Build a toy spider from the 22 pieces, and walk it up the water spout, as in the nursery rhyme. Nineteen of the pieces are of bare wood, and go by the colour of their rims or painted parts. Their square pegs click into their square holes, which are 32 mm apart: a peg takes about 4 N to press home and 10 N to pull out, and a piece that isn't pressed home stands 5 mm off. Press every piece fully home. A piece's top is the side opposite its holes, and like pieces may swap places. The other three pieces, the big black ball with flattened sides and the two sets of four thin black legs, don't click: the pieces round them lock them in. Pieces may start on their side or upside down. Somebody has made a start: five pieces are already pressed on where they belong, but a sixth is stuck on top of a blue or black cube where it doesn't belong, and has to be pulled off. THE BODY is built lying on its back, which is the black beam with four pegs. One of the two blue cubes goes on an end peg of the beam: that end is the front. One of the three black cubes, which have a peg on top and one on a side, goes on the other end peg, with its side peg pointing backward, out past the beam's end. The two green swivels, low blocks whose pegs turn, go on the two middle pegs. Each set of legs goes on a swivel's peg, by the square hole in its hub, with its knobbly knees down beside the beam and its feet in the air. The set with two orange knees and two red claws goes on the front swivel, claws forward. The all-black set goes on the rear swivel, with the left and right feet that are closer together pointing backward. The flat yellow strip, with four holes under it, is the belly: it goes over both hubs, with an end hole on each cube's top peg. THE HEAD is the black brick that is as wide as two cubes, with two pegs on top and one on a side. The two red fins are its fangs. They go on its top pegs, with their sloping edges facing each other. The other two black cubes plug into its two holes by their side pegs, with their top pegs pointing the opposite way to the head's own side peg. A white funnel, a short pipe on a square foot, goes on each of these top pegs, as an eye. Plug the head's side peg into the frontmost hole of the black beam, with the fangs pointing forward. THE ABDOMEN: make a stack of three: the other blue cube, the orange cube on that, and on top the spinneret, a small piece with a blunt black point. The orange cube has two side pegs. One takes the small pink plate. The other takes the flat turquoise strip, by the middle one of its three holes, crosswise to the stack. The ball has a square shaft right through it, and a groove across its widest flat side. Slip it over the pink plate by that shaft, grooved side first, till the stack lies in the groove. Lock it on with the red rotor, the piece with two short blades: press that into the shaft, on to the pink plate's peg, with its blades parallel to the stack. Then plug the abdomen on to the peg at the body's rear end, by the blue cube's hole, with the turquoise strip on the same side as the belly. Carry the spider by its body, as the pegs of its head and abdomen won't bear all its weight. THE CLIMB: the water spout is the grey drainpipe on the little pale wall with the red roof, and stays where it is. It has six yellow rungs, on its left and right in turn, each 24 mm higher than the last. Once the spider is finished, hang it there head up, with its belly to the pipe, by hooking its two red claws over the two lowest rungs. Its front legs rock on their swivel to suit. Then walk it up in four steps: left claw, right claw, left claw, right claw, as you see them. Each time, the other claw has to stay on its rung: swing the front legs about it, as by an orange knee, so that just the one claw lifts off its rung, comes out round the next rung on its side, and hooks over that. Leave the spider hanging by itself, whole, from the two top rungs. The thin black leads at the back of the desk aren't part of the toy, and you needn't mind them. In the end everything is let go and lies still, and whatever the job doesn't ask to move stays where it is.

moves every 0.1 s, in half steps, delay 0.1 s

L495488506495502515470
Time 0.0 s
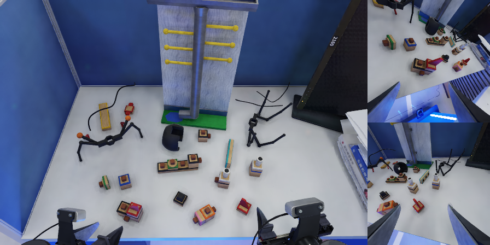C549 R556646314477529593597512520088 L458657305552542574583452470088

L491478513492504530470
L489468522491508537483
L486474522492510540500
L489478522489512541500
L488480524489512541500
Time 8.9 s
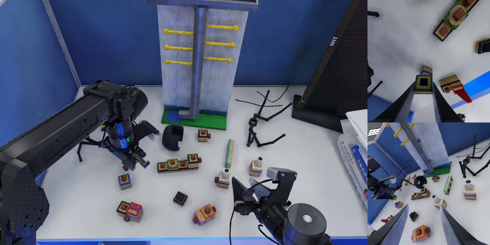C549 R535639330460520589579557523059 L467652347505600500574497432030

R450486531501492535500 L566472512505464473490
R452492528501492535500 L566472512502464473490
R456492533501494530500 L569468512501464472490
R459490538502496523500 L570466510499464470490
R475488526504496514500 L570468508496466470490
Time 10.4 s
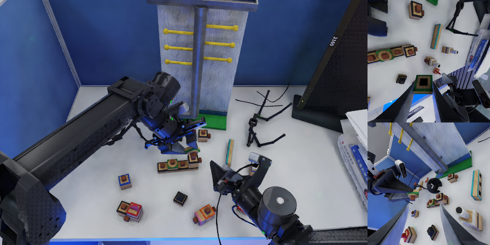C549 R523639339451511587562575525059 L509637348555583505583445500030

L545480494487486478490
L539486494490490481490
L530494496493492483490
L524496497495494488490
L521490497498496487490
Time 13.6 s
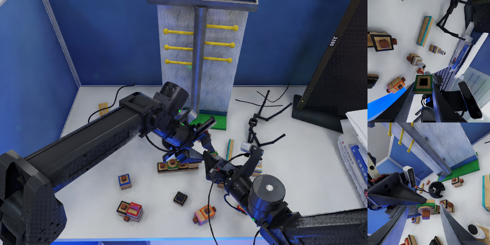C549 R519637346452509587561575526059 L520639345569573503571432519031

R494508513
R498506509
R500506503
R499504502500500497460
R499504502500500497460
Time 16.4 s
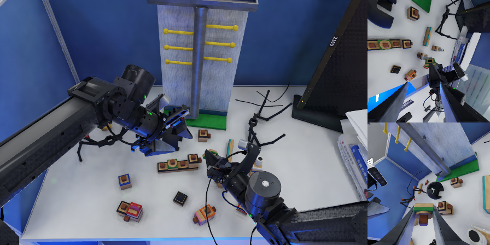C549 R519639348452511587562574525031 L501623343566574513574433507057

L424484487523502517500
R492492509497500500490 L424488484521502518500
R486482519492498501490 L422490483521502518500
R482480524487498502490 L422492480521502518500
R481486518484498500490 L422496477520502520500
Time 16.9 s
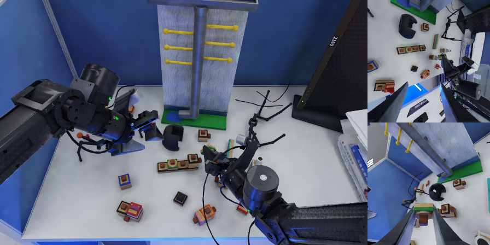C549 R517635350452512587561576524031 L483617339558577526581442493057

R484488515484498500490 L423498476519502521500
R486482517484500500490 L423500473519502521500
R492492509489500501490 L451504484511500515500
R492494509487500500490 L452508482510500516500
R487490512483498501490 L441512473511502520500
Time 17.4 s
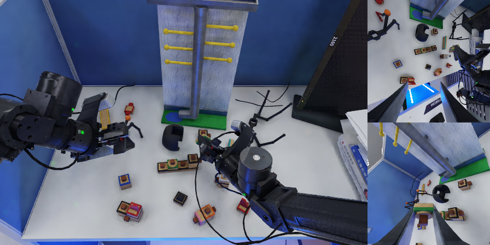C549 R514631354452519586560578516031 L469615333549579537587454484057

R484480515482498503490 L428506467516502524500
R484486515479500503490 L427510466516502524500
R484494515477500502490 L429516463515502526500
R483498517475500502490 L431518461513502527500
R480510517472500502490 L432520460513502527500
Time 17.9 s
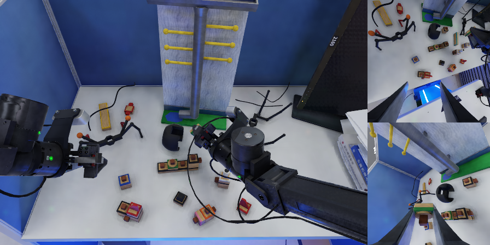C549 R509626359451530582558582504031 L452615322536580548593473476057

R480516520469502502490 L432524460511500528500
R480518520469502502490 L435524459511500528500
R479520519466504502490 L436528458509502529500
R479524519463504503490 L437532456508502531500
R485524514468504504490 L448530463506502526500
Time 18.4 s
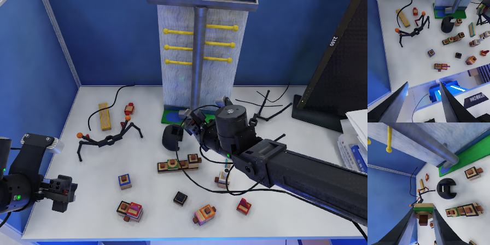C549 R504628364452545575555582486031 L439619312523580555596492472057

R485526511463506503490 L469518481501500517500
R481526516459510504490 L486510498498498509500
R484528513455512503490 L492510503
R486532507453512502490 L495508503
R492530501453514502490 L495506503
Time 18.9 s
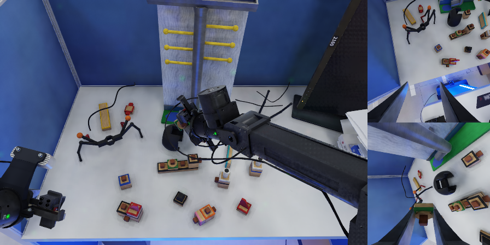C549 R499633369455563563550576459031 L435621309516580557596501471057

R494530495455516500490 L493508502
R498528490453516499490 L496506502
R499528489453516499490 L499504502
R503528481454518498490
R506528478454520498490
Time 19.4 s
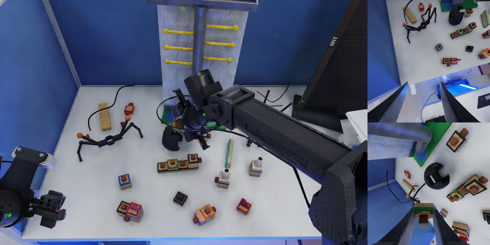C549 R497638370461581544542558431031 L434622309515581556596502472057

R508528475456522496490
R511528472454522495490
R513530466456522493490
R516532463456524493490
R517550462457524492490
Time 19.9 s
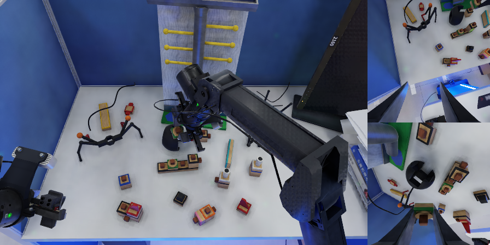C549 R497643366469592523529533410031 L434622309515581556596502472057

R518566460457524492490
R514548472471516494490
R511540478478512494490
R509538481483510496490
R511546478481510494490
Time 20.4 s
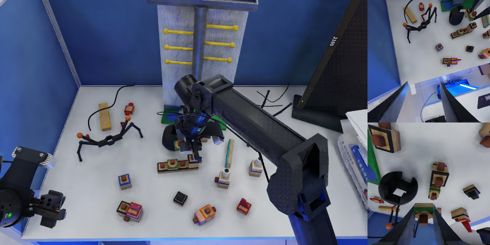C549 R500654361475597507517512402031 L434622309515581556596502472057

R510540482483510496490
R506524487489506498490
R506520490491504498490
R506520490493502499490
R506522490493502499490
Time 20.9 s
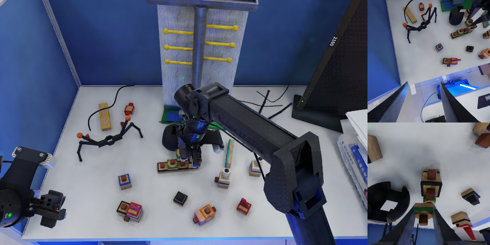C549 R501661359477597501512504401031 L434622309515581556596502472057

R505520491493502499490
R504516493494502498490
R505518491494502498490
R506518490494502498490
R505510491
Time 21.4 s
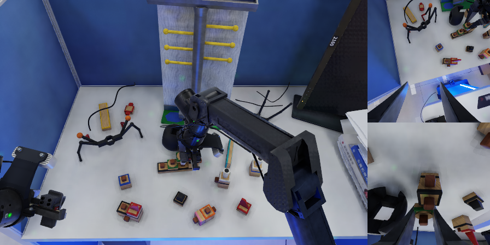C549 R501665359478597500511503401031 L434622309515581556596502472057

R504504493
R505502491
R505502491
R505502491
R505502491
R505502491
R504502495
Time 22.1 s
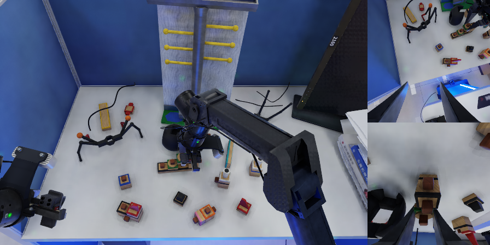C549 R501666358478598499511502401031 L434622309515581556596502472057

hold
hold
hold
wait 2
R500502497
R499506492
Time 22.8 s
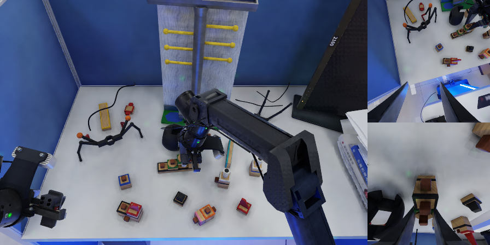C549 R502666358478598498511500401031 L434622309515581556596502472057

R500508494
R497502500
hold
R497498500
R496496502
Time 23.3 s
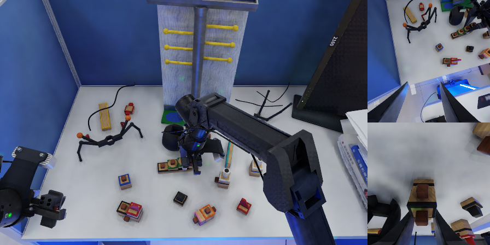C549 R502669357479598497511499401031 L434622309515581556596502472057

R496496502
R497498500
R497500500
R497506500500500500490
R500508500
R501518498498500499490
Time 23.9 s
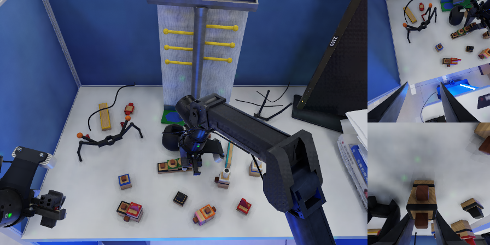C549 R502669357479598497511500401031 L434622309515581556596502472057

R501530498
R505534494497500495490
R508538491494500492490
R512544489494500489490
R515552486492500488490
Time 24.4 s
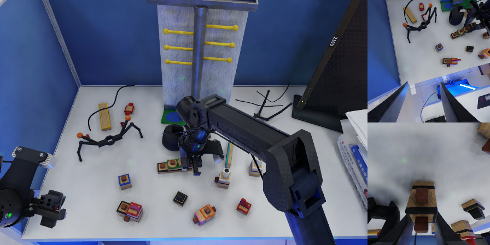C549 R502670357478597497510499401031 L434622309515581556596502472057

R515550486492500488490
R515548486494500489490
R515550486494500489490
R513548488495498488490
R508536491497498492490
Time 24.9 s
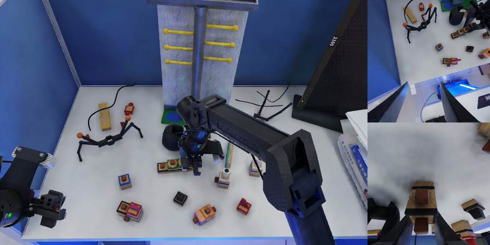C549 R502670357478597496510498401031 L434622309515581556596502472057

R504524495500498494490
R498512499503498497490
R495504503504500501490
R495506503
R494508500
R494508500
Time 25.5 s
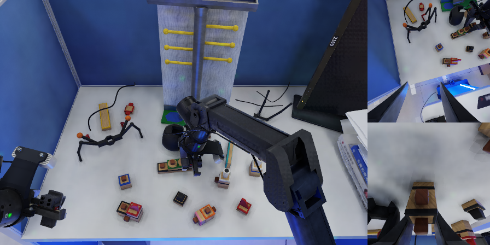C549 R502670357477597497510499401031 L434622309515581556596502472057

R495506503
R496508502
R496508502
R496506502
R496506502
R496506502
R496506502
R496506502
R496506502
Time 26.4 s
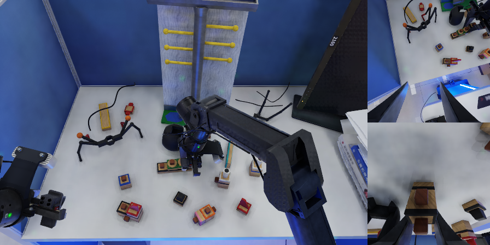C549 R501671357477597497510500401031 L434622309515581556596502472057

R499506502
R499504502
R499506502
R500506500
R500506500
R499506502
R500506500
R500506500
R499506502
R503516497498498496490
R505526491495500493490
R510536488494500492490
R516546485491500489490
R519554482489500485490
R524564478486500483490
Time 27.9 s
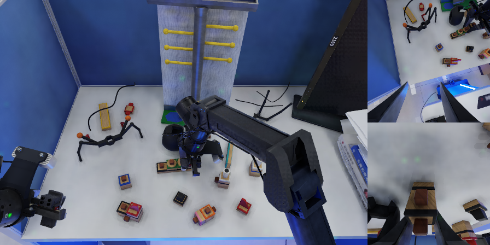C549 R501671357477597497510500401031 L434622309515581556596502472057

R523560480487500484490
R521556481489500485490
R521556481491500487490
R521556481491500487490
R515540489494500489490
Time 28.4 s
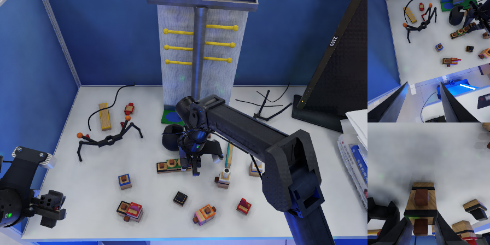C549 R501671357477597497510499401031 L434622309515581556596502472057

R508524494497500495490
R503512497500500497490
R496500502502500501490
R497504500
R498506499
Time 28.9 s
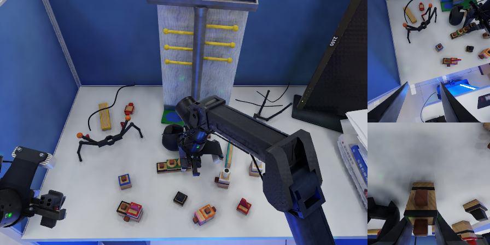C549 R501671357477597497510500401031 L434622309515581556596502472057

R497506500
R497506500
R498506499
R498506499
R497506500
R497506500
R498506499
R498506499
R497506500
R497506500
R498506499
R497506500500500500514 L510508519495514506500
R497506500501500498506 L521516540490528512500
R504484501501500498517 L528522553490538515500
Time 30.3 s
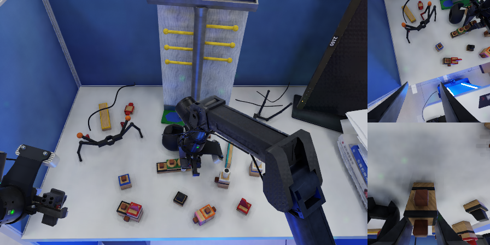C549 R501672357477597498510500401036 L435624311515583553595503468057

R518448500498502499511 L532522554491542513500
R533424502504494501507 L532524549491542513500
R543414503510486501500 L532526543492540512500
R538432501510484501500 L524520531495530506500
R544440495513478500500 L524522531495528506500
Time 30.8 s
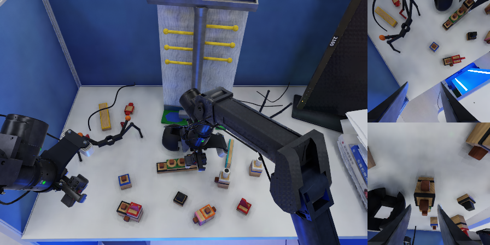C549 R504662358477597500515504401049 L441631323519590539581508442057

R549436492516472500500 L527528536493532508500
R542440497516476500500 L525526529495528506500
R548440494518476500500 L526530528495530503500
R554442486518472497500 L529536533492534503500
R543446493517476499500 L526532528495530503500
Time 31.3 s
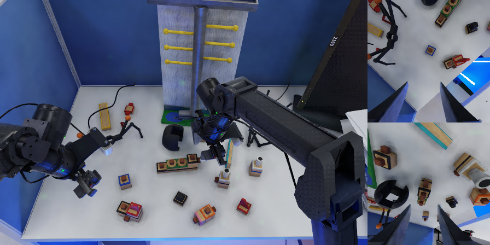C549 R514651356476597507533514407049 L446639330521593529566508425057

R545446491518474497500 L526536525495532503500
R555448482520470496500 L530544529493536502500
R544452485517476496500 L526538522494530500500
R543452484518476497500 L527540518494530500500
R549456477518474494500 L530548523494534500500
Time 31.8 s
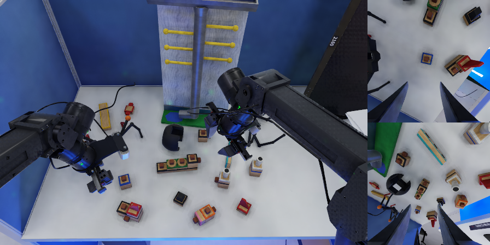C549 R524640353475596515552527419049 L451650337524596517544505411057

R543458481517476496500 L528546516493528499500
R545456481521474494500 L523544510494522498500
R555456470522470490500 L525546511497518497500
R540462479517478493500 L519534506497512497500
R541466477518476492500 L511512499500506497500
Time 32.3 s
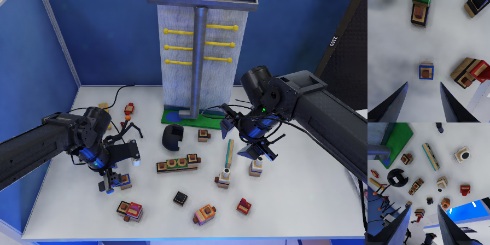C549 R533631348475594524566535434049 L456662341525596509530501405057

R551468465519470490500 L505498497
R557458459526466488500 L505498494
R557460459527466487500 L505496494
R555470458526464483500 L505496494
R552472458526464483500 L504496495
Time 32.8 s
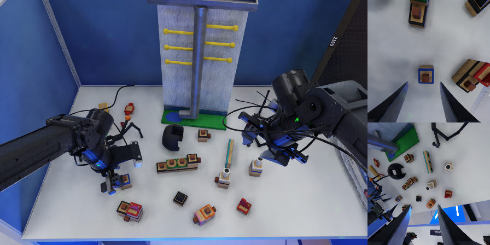C549 R544625339476591533582538457049 L457663341525596509529501404057

R551476457527466481500 L501496496
R548480454525466480500
R545484454524466478500
R545488454524466478500
R542494454524466478500
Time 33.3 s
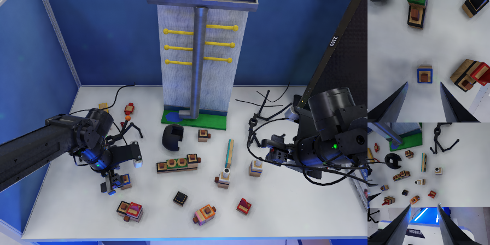C549 R556621327479587545595529490049 L457663341526596509528501404057

R538496456524468476500
R524496473516478485500
R520496477513482485500
R519500474513482485500
R521500473514482483500
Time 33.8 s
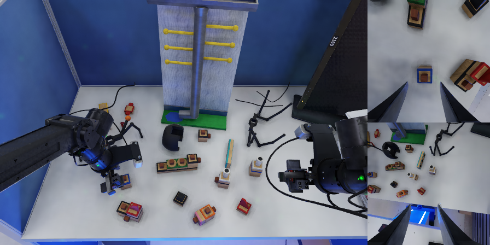C549 R562622319481584552598517509049 L457663340526596508528501404057

R516498485509488489500
R513498488508490491500
R512500486508490491500
R510500485508488491500
R510500488508490491500
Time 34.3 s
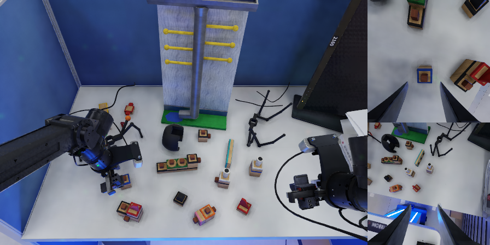C549 R565623315483581555598507520049 L457663340526596509528501404057

R509500489507490492500
R509500489507492492500
R508498491507492492500
R504496495504496495500
R503496500
